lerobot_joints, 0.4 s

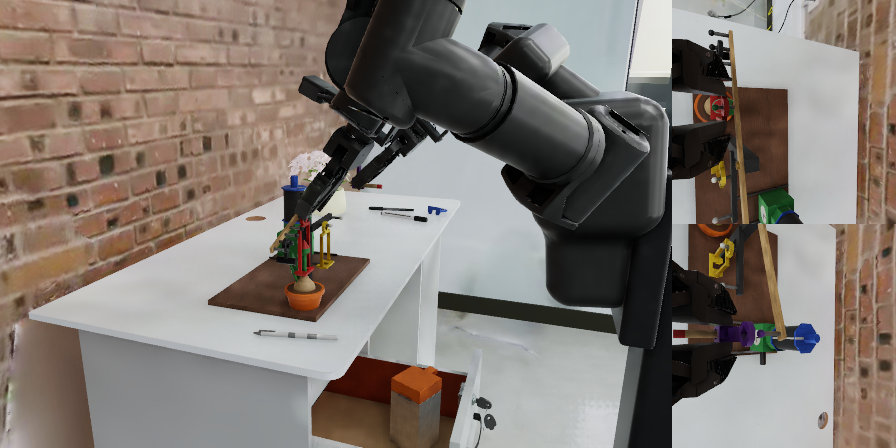R joints 30 -123 -51 -150 -156 -6 -69, 410 -138 199, 72 1 -70, 1 -100 -1, 18. L joints 49 131 71 -133 167 4 76, 427 101 191, 55 0 -83, 0 -100 0, 29. Camera 55 958 423, 34 -90 -27, -94 -35 0
{"right_j1.pos": 30.0, "right_j2.pos": -122.8, "right_j3.pos": -50.5, "right_j4.pos": -150.2, "right_j5.pos": -156.0, "right_j6.pos": -5.9, "right_j7.pos": -69.3, "right_grip.pos": 22, "left_j1.pos": 49.2, "left_j2.pos": 131.2, "left_j3.pos": 71.0, "left_j4.pos": -133.3, "left_j5.pos": 166.9, "left_j6.pos": 3.9, "left_j7.pos": 76.0, "left_grip.pos": 35}

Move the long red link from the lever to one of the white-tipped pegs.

{"right_j1.pos": 30.0, "right_j2.pos": -122.8, "right_j3.pos": -50.5, "right_j4.pos": -150.2, "right_j5.pos": -156.0, "right_j6.pos": -5.9, "right_j7.pos": -69.3, "right_grip.pos": 0, "left_j1.pos": 47.9, "left_j2.pos": 132.0, "left_j3.pos": 68.1, "left_j4.pos": -133.0, "left_j5.pos": 166.4, "left_j6.pos": 3.3, "left_j7.pos": 74.0, "left_grip.pos": 35}
